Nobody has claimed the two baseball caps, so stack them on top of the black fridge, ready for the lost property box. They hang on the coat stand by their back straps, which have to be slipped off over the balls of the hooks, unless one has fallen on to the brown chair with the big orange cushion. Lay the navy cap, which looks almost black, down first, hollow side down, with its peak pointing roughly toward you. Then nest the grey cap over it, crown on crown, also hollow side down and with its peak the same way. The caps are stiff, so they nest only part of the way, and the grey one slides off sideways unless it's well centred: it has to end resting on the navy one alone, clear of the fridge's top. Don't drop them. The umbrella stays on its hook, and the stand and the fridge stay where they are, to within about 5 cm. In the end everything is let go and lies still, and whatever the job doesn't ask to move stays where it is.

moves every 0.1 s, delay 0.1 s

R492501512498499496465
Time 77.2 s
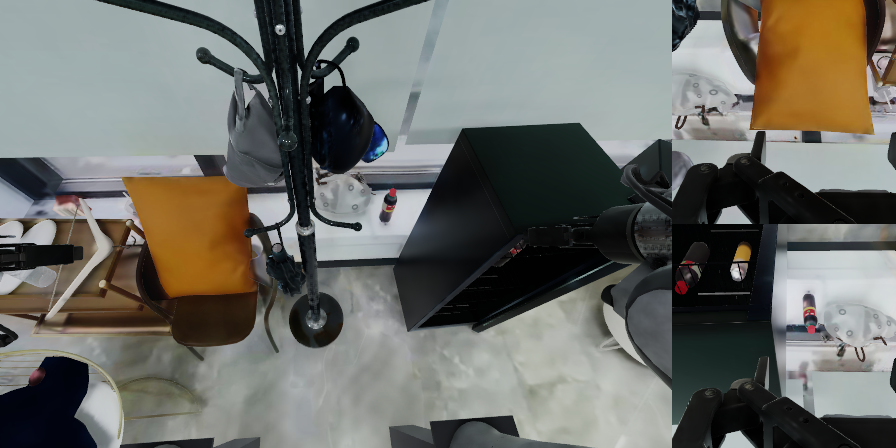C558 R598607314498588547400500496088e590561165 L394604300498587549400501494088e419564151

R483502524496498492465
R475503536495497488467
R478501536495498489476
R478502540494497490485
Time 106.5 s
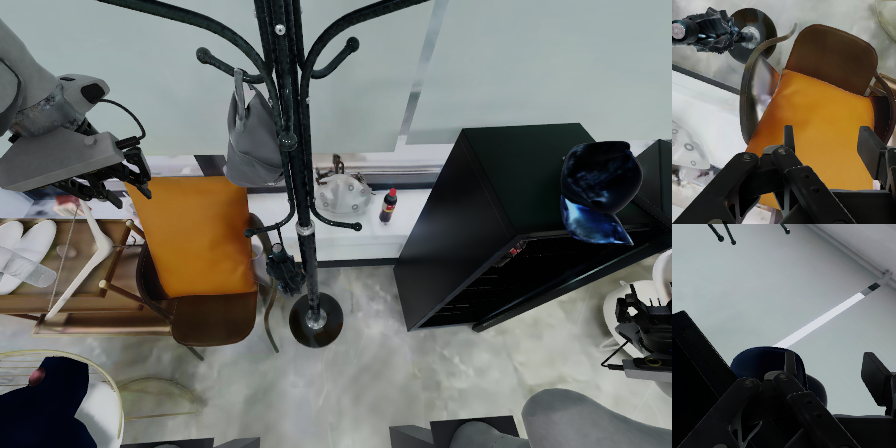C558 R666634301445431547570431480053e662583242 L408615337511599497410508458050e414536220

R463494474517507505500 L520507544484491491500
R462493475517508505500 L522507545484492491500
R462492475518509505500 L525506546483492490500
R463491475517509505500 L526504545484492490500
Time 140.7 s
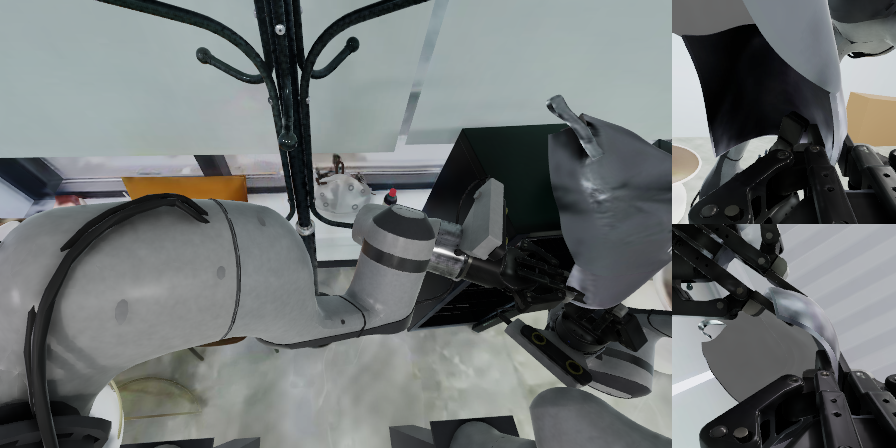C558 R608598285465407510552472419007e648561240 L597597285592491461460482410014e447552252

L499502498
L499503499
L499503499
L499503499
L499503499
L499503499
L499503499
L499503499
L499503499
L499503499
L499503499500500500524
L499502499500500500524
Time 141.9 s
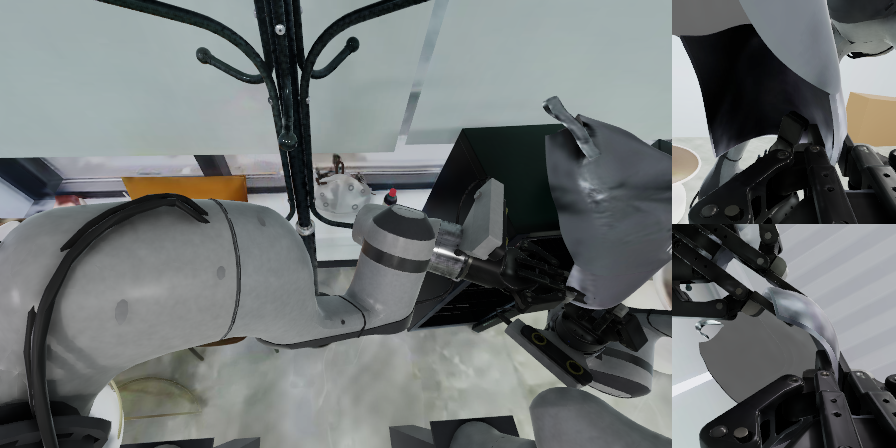C558 R608598285465407510552472419007e648561240 L597597285592491461460482410015e447552252

L499502499500500500523
L500499500500500500514
R499502501 L501494502501499499506
R499502501 L501491503
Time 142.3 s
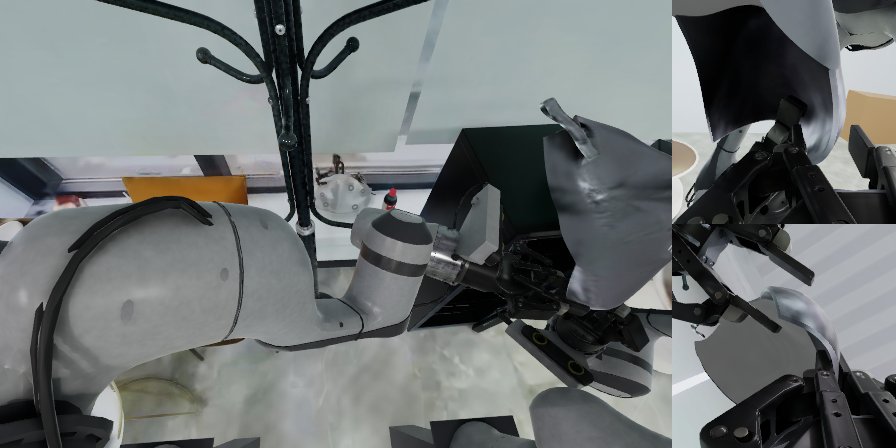C558 R608597285466406509553473419007e648561240 L596600283592492461460481410038e447552252

R499502501 L501491503
R499502501 L501491503
R499502501 L501493502
R499501501 L501495502
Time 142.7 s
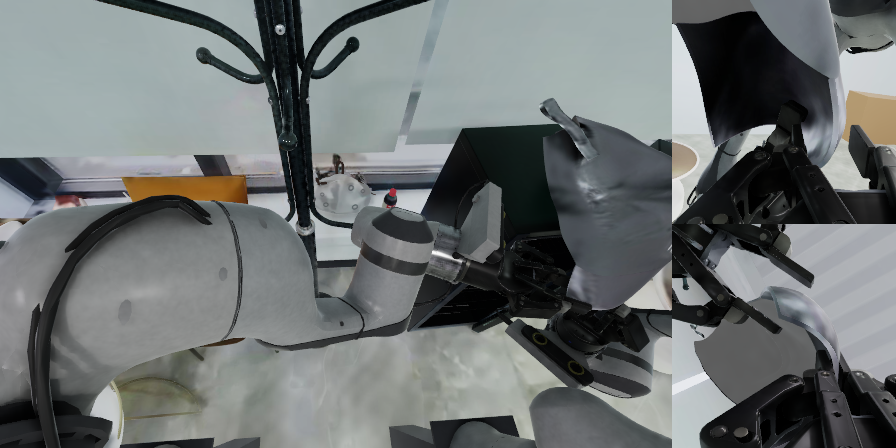C558 R608598285466406510552473419007e648561240 L596598284592491461460482410038e447552252

R499501501 L500498501
R498501501
R498501501 L489502506
L477503511
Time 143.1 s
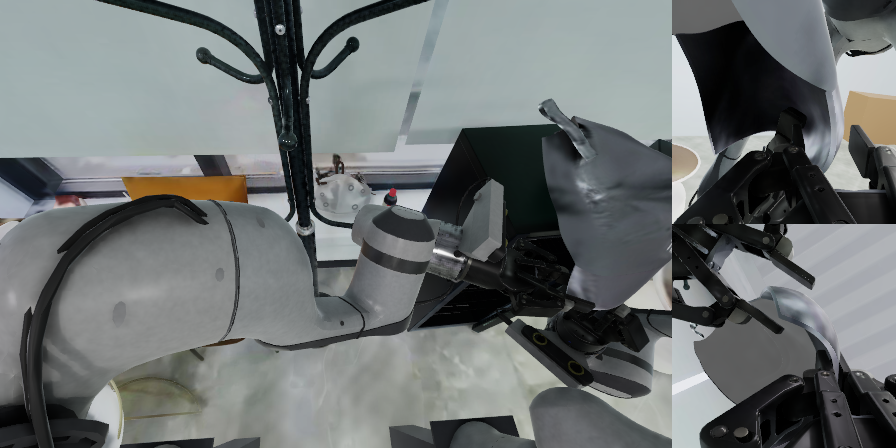C558 R608598285466407510552472419007e648561240 L596598284592491461460482410038e446551252

L478503509
L472504508
L471505505
L471505503
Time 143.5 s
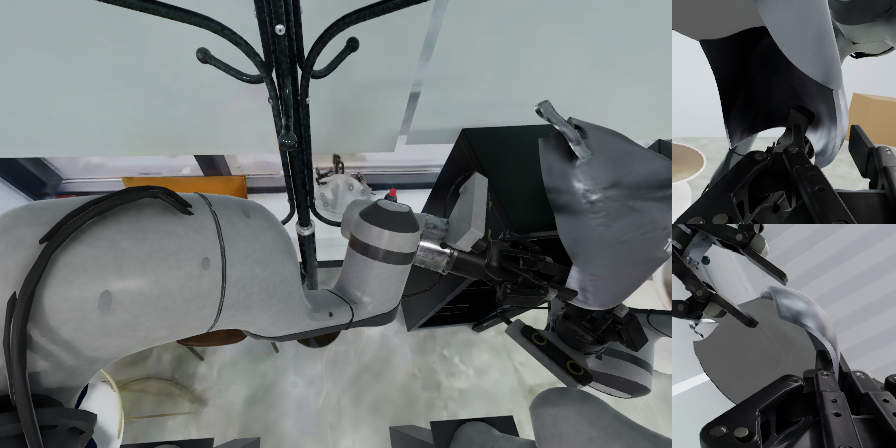C558 R608598285466407510552472419007e648561240 L591598289592491463462482409038e444550252

L477505500
L479504498
L482504497
L482504497
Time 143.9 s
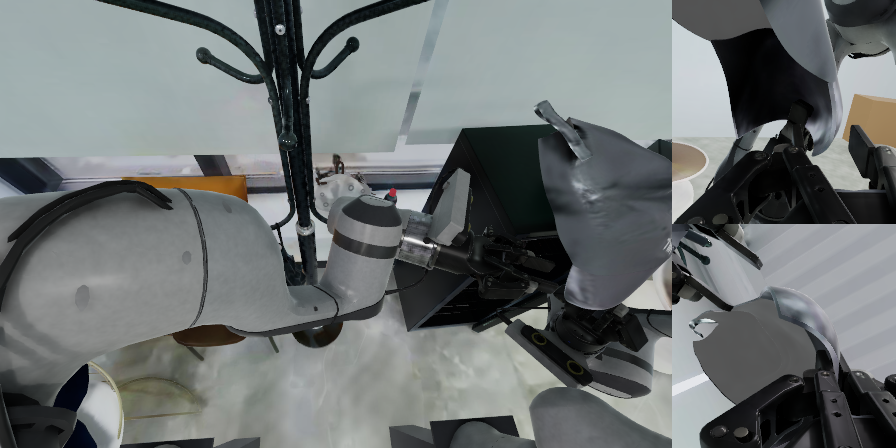C558 R608598285466407510552472419006e648561240 L586598291593490463462482409038e442549251

L483505497
L483505497
L484505497
L484505497
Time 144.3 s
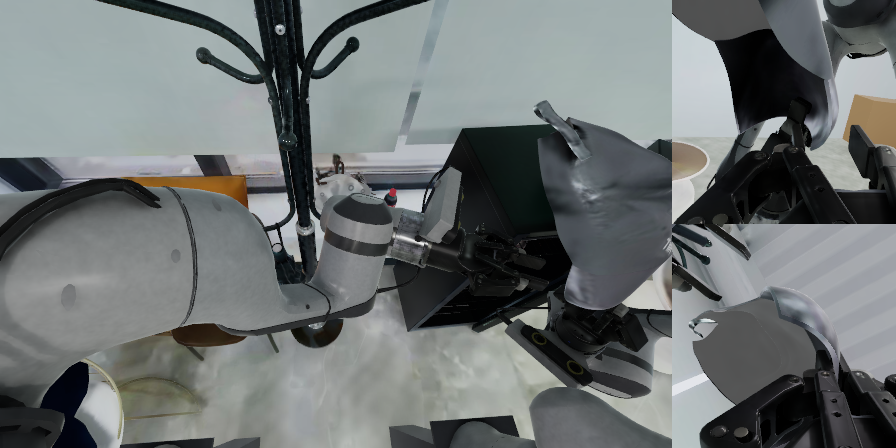C558 R608598285466407510552472419006e648561240 L583598292593490464462482409038e440548250

L486504496
L488504495
L491504494
L492504493
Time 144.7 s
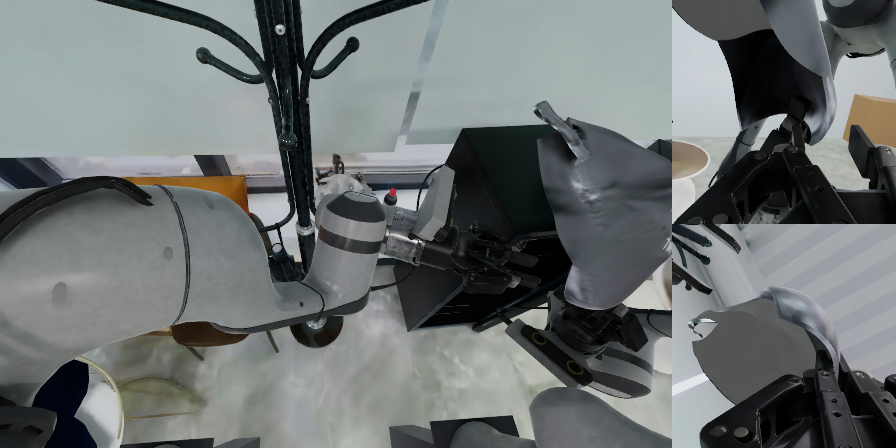C558 R608598285466407510552472419007e648561240 L581599293593490464462482409038e440548250

L493504493
L493504493
L494503495
L496502497
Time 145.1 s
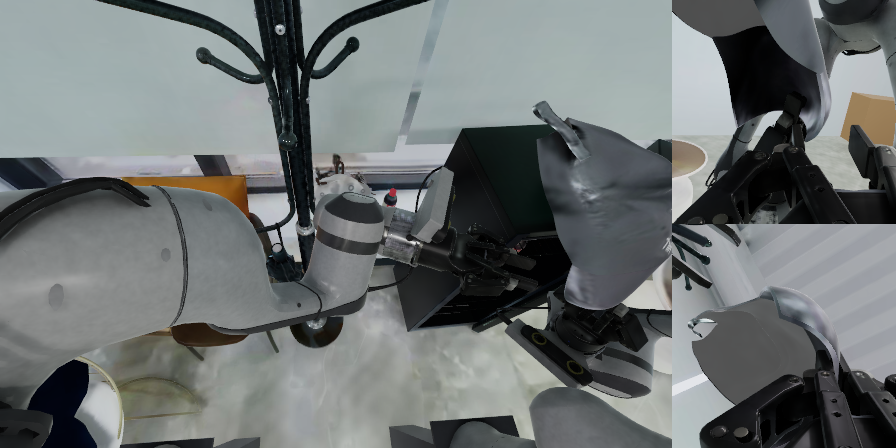C558 R608598285466407510552472419007e648561240 L580599292592491462461482410038e439548250

L498500498
hold
hold
hold
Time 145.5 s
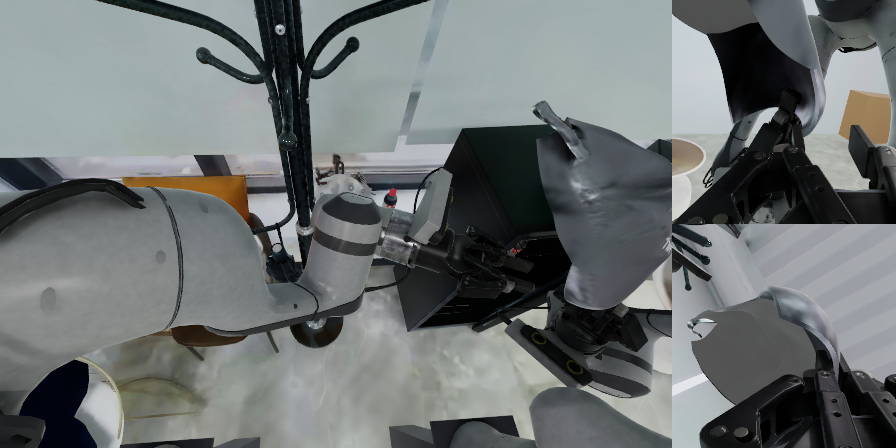C558 R608598285466407510552472419007e648561239 L579599291592491462461482410038e439547249

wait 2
Re506503486
Re512507473
R502500500e517512461
R506501499e522518454
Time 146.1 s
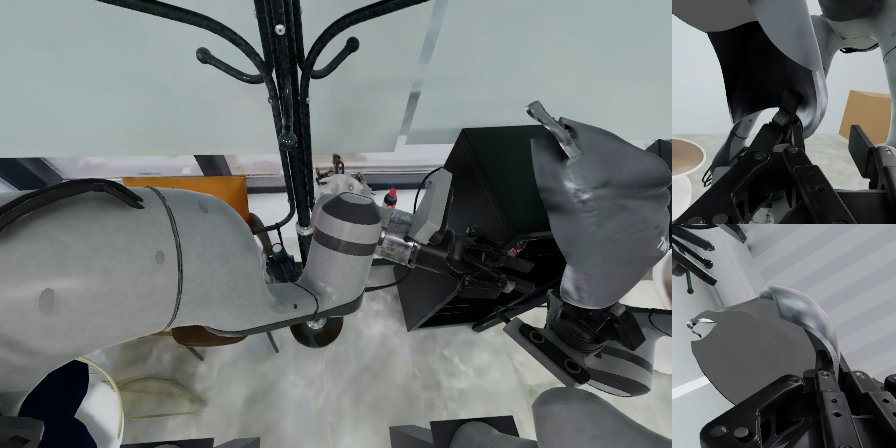C558 R606597285463408509551471419006e649562235 L579599291592491462461482410038e439547249

R509503499e524524451
R508503499500500503494e524527451
R504502500e521529453
Re518529454
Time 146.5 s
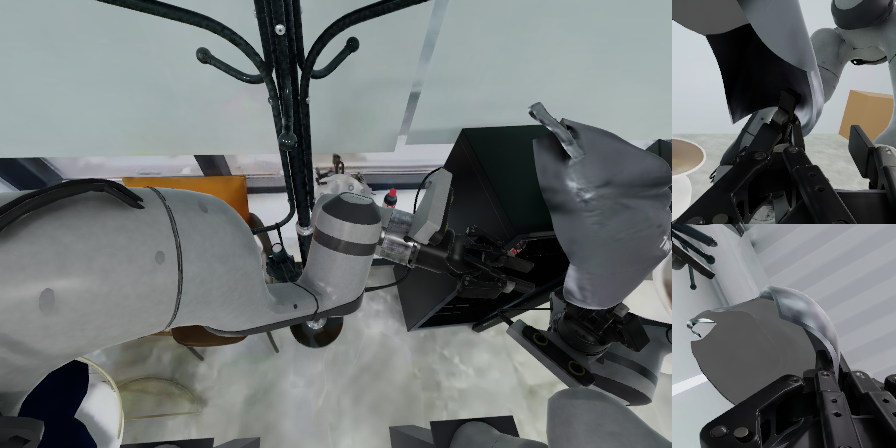C558 R609598286465407512550471419006e654567222 L579599291592491462461482410038e439547249

R498500498e514528456
R497499498e510527457
R498500498e507527457
Re505528456
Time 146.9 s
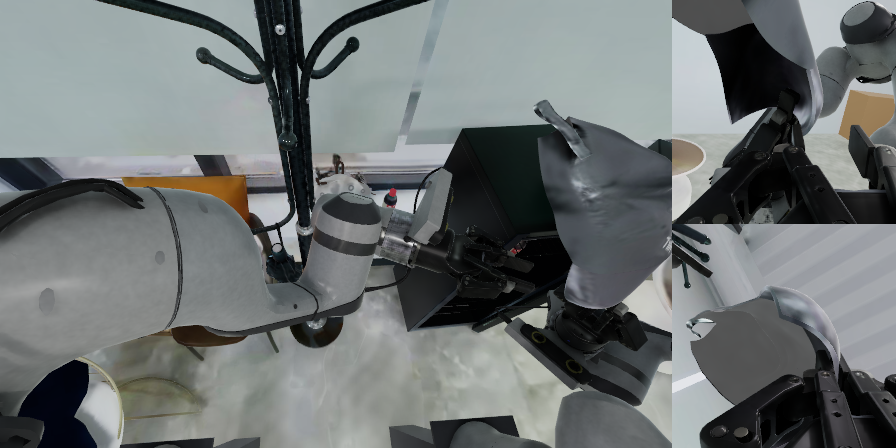C558 R608598285466407509552473419006e658575209 L579599291592491462461482410038e439547249

Re503529456
Re501530458
hold
hold
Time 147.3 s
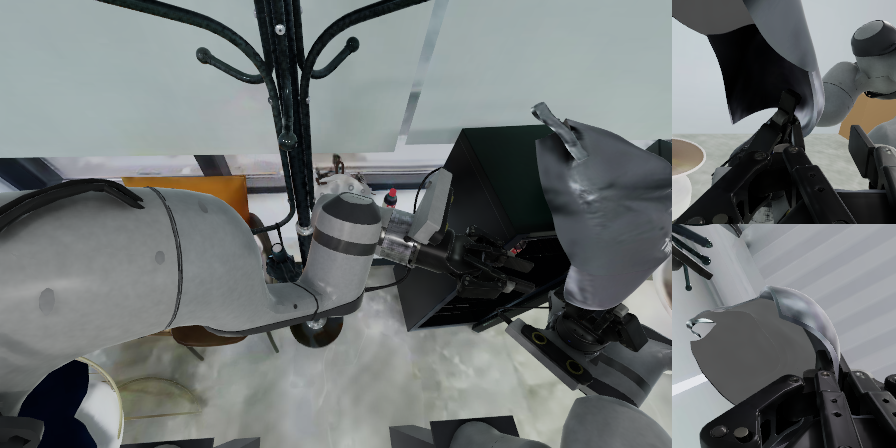C558 R608598285465407510551472419006e659583199 L579599291592491462461482410038e439547249

hold
R497500502
R496500502
R497500501
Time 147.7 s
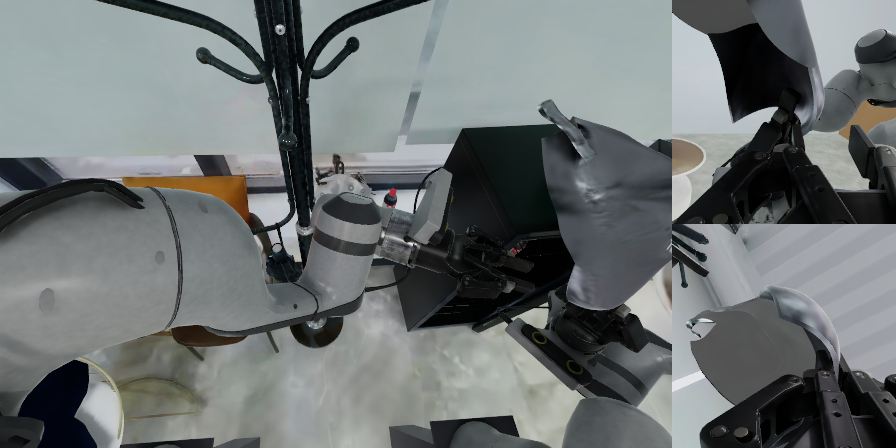C558 R608598285466406509552473418006e660586195 L579599291592491462461482410038e439547249

hold
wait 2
R503500506497504500494 L487503495501500502500
R507499511494508500494 L473505490503500503500
R511497516493512500494 L460507484506500505500
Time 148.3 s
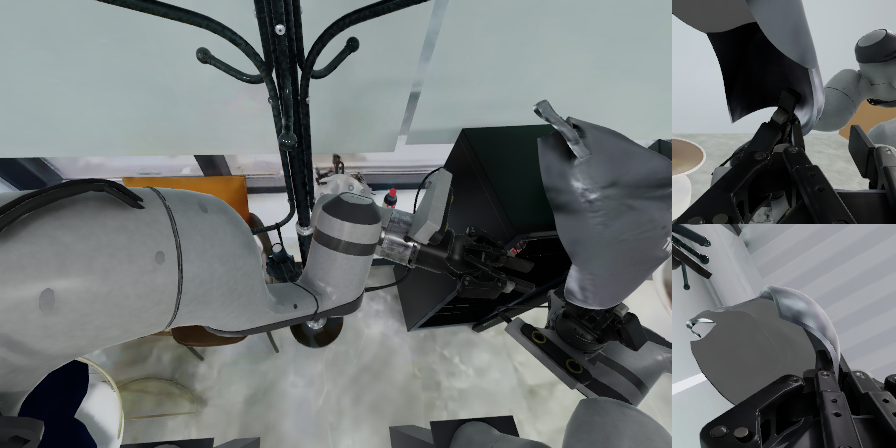C558 R608598286465407511551472418006e659585195 L578600291592492462461482410038e438546248

R510496514493512501494 L460506484506500505500
R510495514493514500494 L454505481507500505500
R510494516493516500494 L450505478508500506500
R511494518492517500494 L445507476509500506500
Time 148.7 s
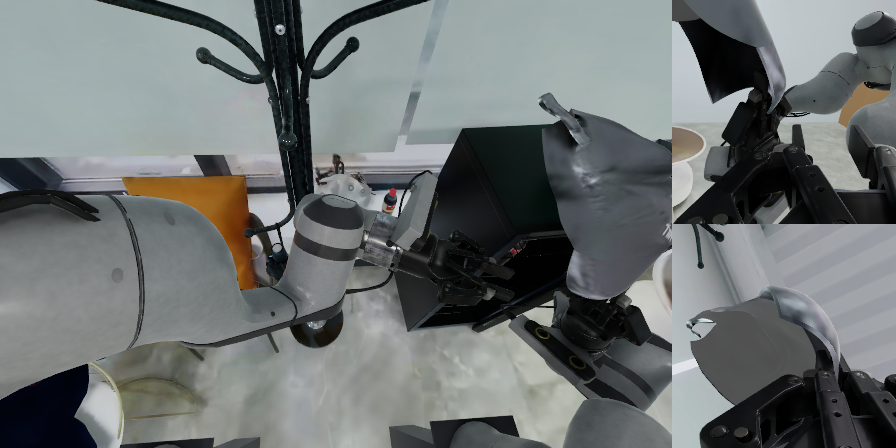C558 R612597290468408520543467416006e657582193 L569602288592498461461483410038e434543242

R509495515494514500494 L453505479508500505500
R508495515494515500494 L452505479509499505500
R509495516493516500494e485475502 L450506478509499505500
R511494518492517501494e483473502 L446507476510500506500
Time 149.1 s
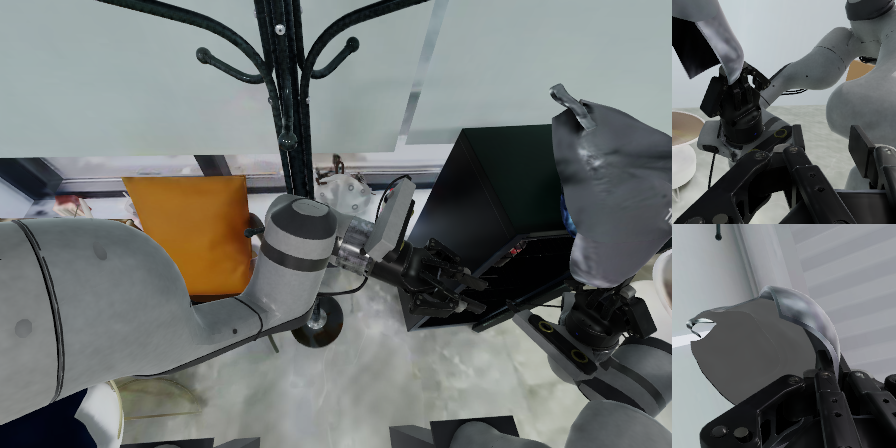C558 R614596295471409529532462413006e654578192 L558604283592505461462486409038e430539232

R509495514494514500494 L453506480509500504500
R509496514493514500494 L452505480510500504500
R510496516493515500494 L450506480510500505500
R512496518492517500494 L446507479511500506500
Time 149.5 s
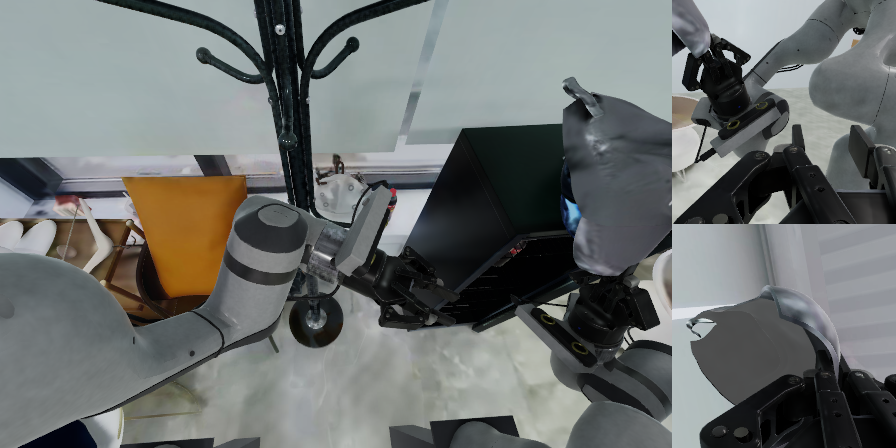C558 R617595299476411538523457413006e650573192 L546606279591512460462489408038e426536222

R509496514494514500494 L455505482510499504500
R510496514494514499494 L453505482510499505500
R512496516493515500494e482476504 L451506482511500506500
R515496518492517500494 L446507482512500507500
